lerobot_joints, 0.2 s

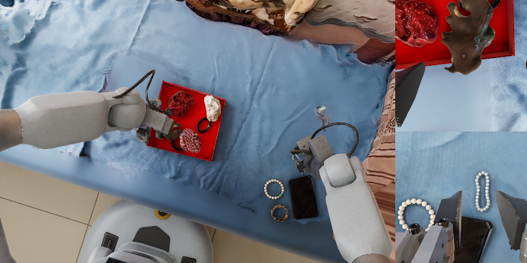R joints 55 46 -135 83 89 -26 -26, 489 -395 146, 9 8 -99, 67 -74 0, 32. L joints -48 -69 110 -95 -67 28 30, 457 85 173, -1 -14 -99, -100 5 0, 91. Camera 404 -70 1315, 6 2 -100, 29 -96 0
{"right_j1.pos": 54.9, "right_j2.pos": 45.7, "right_j3.pos": -135.3, "right_j4.pos": 82.7, "right_j5.pos": 88.7, "right_j6.pos": -26.1, "right_j7.pos": -25.6, "right_grip.pos": 33, "left_j1.pos": -48.5, "left_j2.pos": -68.6, "left_j3.pos": 110.0, "left_j4.pos": -94.7, "left_j5.pos": -66.6, "left_j6.pos": 27.9, "left_j7.pos": 30.5, "left_grip.pos": 93}

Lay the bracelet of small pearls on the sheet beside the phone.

{"done": true}
